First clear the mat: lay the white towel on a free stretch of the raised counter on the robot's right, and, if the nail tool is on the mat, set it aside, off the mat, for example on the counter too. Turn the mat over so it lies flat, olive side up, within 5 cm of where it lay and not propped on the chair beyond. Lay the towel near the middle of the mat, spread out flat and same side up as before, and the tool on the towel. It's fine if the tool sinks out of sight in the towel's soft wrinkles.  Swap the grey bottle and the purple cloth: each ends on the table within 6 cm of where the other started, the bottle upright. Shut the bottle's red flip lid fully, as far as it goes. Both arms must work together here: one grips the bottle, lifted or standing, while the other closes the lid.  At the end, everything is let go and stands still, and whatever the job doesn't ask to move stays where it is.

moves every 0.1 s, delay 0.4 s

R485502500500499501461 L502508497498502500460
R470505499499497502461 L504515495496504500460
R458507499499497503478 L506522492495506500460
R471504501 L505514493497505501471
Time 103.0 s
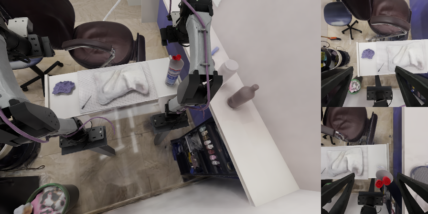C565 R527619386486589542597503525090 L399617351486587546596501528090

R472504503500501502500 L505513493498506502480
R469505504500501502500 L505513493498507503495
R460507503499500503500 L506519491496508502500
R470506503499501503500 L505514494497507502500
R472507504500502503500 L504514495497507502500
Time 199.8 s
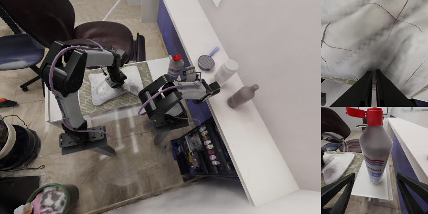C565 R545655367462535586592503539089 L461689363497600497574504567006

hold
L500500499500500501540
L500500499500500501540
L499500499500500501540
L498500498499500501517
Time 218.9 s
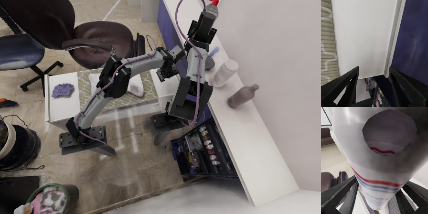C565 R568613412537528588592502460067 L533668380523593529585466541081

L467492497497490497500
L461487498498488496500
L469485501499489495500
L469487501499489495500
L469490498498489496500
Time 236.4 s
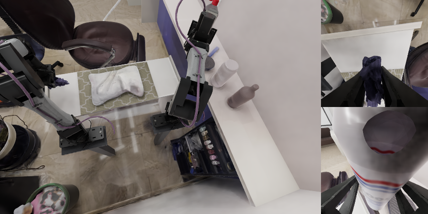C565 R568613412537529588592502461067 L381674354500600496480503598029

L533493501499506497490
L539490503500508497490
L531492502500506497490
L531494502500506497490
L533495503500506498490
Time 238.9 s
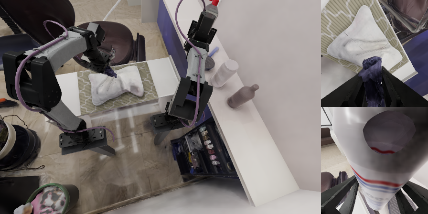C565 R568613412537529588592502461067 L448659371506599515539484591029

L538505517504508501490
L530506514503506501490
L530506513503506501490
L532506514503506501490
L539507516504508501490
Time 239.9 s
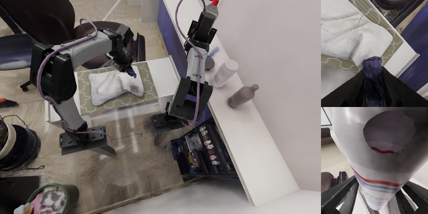C565 R568613412537529588592502461067 L478659376512597520560477577029

L532510511503506501490
L533509511504507501490
L541509514505508501490
L530510511503507501490
L533511510503508501490
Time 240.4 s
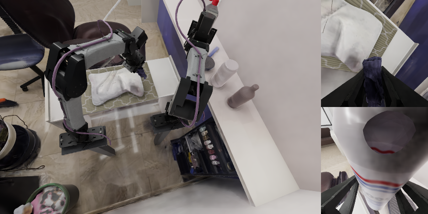C565 R568613412537529588592502461067 L491660377514596522567474570029

L534511511503508502490
L541511513504510502490
L529513509503508503490
L530514505502509503490
L531514507503509503490
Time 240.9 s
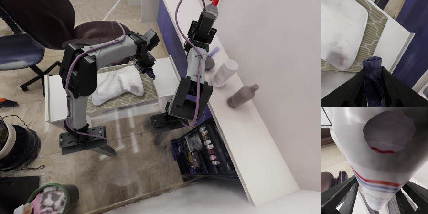C565 R568613412537529588592502461067 L505660380518595525572470562029

L540513511504511503490
L528515509503508503490
L528521506502509504490
L529525506502510504490
L535527509503511503490
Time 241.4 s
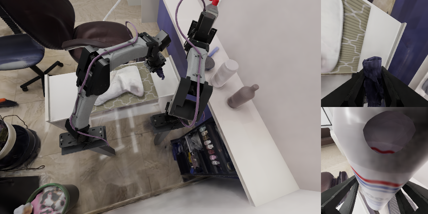C565 R568613412537529588592502461067 L520660383522594528578466553029

L530539508502508504490
L523547504501506504490
L514543504500503504490
L510541507501502503490
L509536510
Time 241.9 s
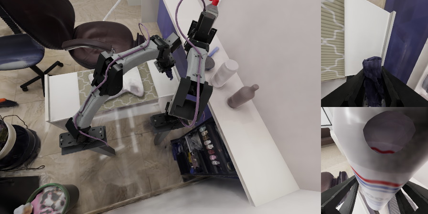C565 R568613412537529588592502461067 L534665385526592529583464543029

L509532510503501501490
L508531509
L507531507
L505528506
L503526505
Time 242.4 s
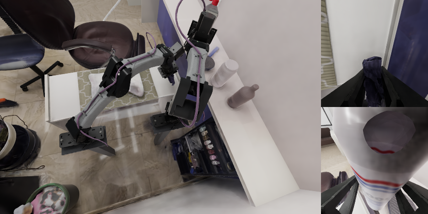C565 R568613412537529588592502461067 L537676384524593527585466541029

L502524505
L502526504
L500529503
L500531502
L499529502
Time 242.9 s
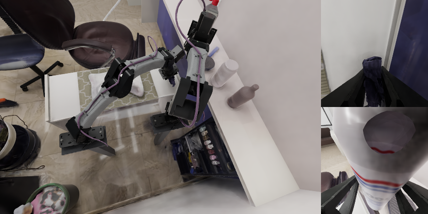C565 R568613412537529588592502461067 L539680385525593528584465541029

L499526503
L499524502
L499523502
L498524502
L498524502500501503490
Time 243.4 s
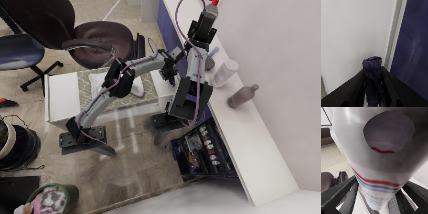C565 R568613412537529588592502461067 L540682386525593528584465541029

L498521501500501503490
L498513500
L500503501
L501497502
L501496501
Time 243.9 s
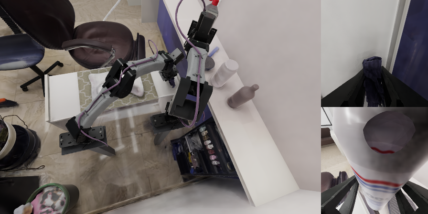C565 R568613412537529588592502461067 L539687386523593528585467541029

L501496500
L500497500
L500497500
L500497500
L500497500
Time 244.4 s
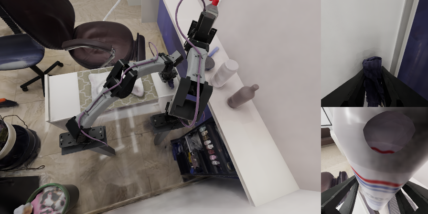C565 R568613412537529588592502461067 L539689386523593528586467540029

L500497500
L500497500
L500497500500500500532
L500497500500500500532
L500497500500500500527
L501497500
L501497500
L501496501
L501496501
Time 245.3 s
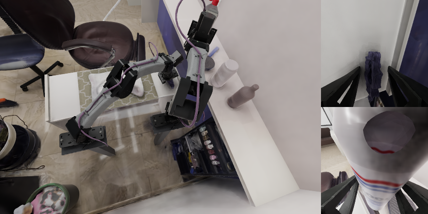C565 R568613412537529588592502461067 L539689386522593528586467540059

L502496501
L500482500
L499468498
L498467498
L493459495
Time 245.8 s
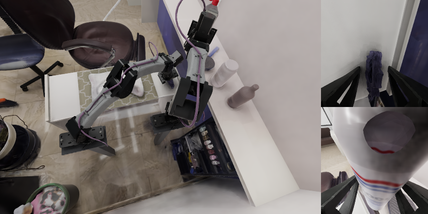C565 R568613412537529588592502461067 L539689386522593528586468540059

L487454493502501500500
L487459493
L478464492507506502500
L469474490511510504500
L470485491510510505500
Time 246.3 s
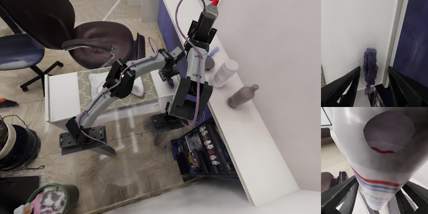C565 R568613412537529588592502461067 L538679385523593528586467540059

L474479496514512502500
L475475501517513500500
L474479498515512501500
R485501500500495500490 L475477502516512501500
R469502499500490500490 L476477505517511500500
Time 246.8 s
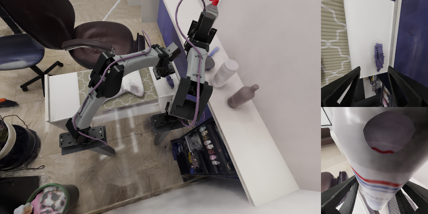C565 R568613412537529588592502461067 L529669379522592533591469528059

R457504498500486500490 L471480501516512501500
R464503496500488500490 L479485503513508501500
R465502495500489500490 L480482504513509500500
R464503495500488499490 L478483502514509501500
R457507494499486499490 L470484497514511502500
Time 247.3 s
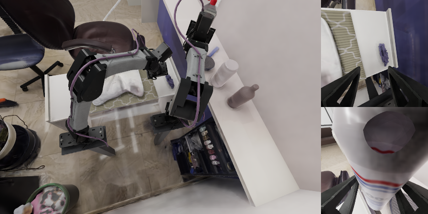C565 R561613413531529590594502467067 L517663374524587542595470508059

R467506494499489499490 L478485501512508501500
R468507494499489499490 L480482503513509500500
R465508494499488499490 L478483502514510501500
R458512493499485499490 L470485497514511503500
R458511494500481499490 L466478496516513503500
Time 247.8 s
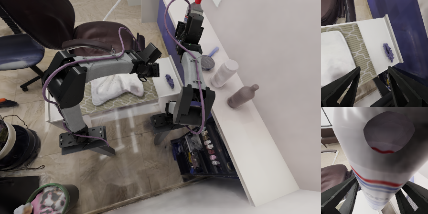C565 R545614412514528595599503484067 L507657371527582550596472493059

R464510494501480499490 L467473497518515502500
R473504496502483500490 L474478498515514501500
R473502496503482500490 L475478499515513501500
R473501496504481500490 L474478499514513501500
R471503496504481500490 L470478497514512501500
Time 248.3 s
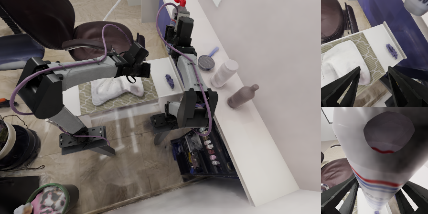C565 R531620411496531595600503503067 L495651369531575559595479477059

R470507496503480500490 L470473499514511501500
R470508496502480500490 L472472499514512501500
R471510497502479500490 L472473499514512501500
R478509497501484499490 L481485497509510501500
R478511497501484499490 L482486497509510501500
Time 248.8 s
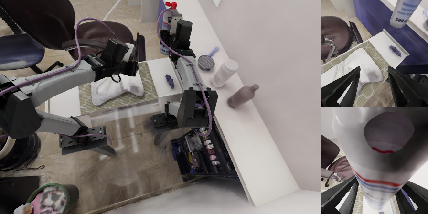C565 R523622409477530593597503523067 L481641368536565567592487464059

R476511496501483499490 L481485497509511501500
R473513496501481500490 L472481498510511501500
R478512496501485500490 L481485497508510501500
R474514494501482500490 L498482505507511501500
R469515494501478500490 L511479515506511501500
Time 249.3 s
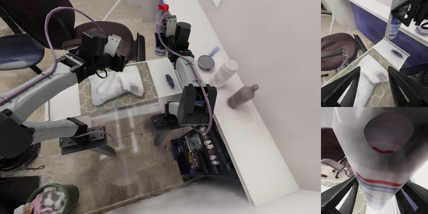C565 R515624409460529587591503541067 L469631369540555573589494455059

R472513494501480500490 L512479517506509499500
R468516492500477500490 L509484512505507498500
R465516490501475500490 L505493505503504498500
R459518489501471501490 L504495504503503498500
R457519487501469501490 L504495504503503498500
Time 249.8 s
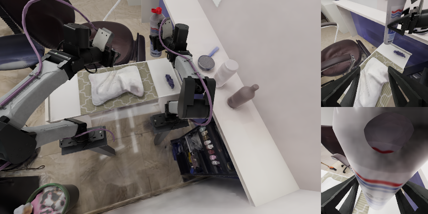C565 R507630409444529577581504558067 L465623372544551574586501448059

R456516483501469501490 L504495504503503498500
R454512481503469502490 L504495504502502498500
R454508477504473502490 L503495504502502498500
R455509474504476502490 L502495504502501498500
R459510474503480502490 L501495503
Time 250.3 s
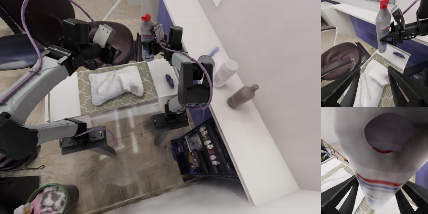C565 R495639406424531557562506578067 L465622372546550573584501446059

R470510479501485502490 L501496502
R476514480499488502490 L500498501
R481516480497490501490
R482517479497491501490
R483517480496491500490
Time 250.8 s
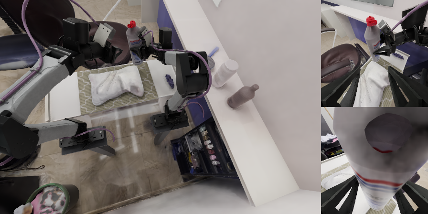C565 R479642400411527537539502592067 L466621373548548573583501445059

R486516482496492500490
R489514485495493500490
R491514485495494500490
R491514485495494500490
R491515484495494500490
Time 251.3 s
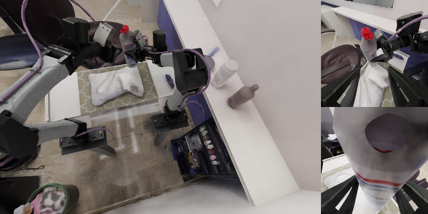C565 R473645396408526531532500595067 L466621373548547574583501445059

R491516485494494500490
R494515487494495499490
R496513488494496499490
R498511489494496499490
R499511490494497500490
